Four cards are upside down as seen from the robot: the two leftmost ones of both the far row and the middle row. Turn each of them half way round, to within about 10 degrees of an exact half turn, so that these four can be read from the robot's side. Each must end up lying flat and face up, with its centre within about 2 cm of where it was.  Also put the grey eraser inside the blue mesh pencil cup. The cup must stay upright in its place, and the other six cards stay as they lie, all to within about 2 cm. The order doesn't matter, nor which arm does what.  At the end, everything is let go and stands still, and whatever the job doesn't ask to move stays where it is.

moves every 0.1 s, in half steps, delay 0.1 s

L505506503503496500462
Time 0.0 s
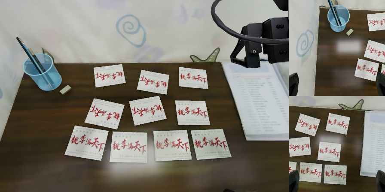C560 R558567310493589544599501513098 L423564295496588548600500510098

L511510504507490502462
L521542521507478502482
L533566535508466501500
L539600548504452499500
L537622555503440497500
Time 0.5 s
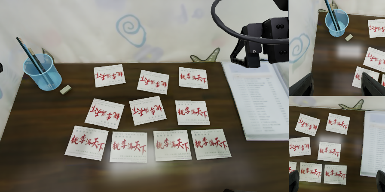C560 R558567310493589544599501513098 L428573301491585552599500517061

L534630558503432500500
L533636559503426500500
L530636559503424503500
L530632559507424505500
L522620555511430506500
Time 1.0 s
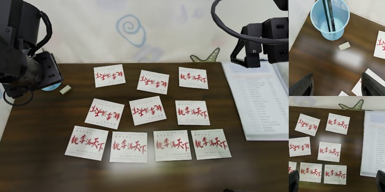C560 R558567310493589544599501513098 L439601316474585546587500549061

L516612549511436506500
L502592538509450508500
L495574534511462506500
L488548529511476504500
L486536523508486503500
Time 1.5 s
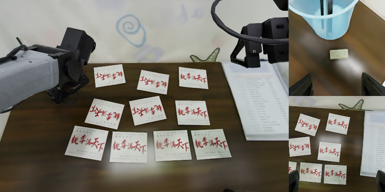C560 R558567310493589544599501513098 L443624325458583537568502573061

L486526515504492505500
L487524506501496504500
L487516501
L487512498
L490508498
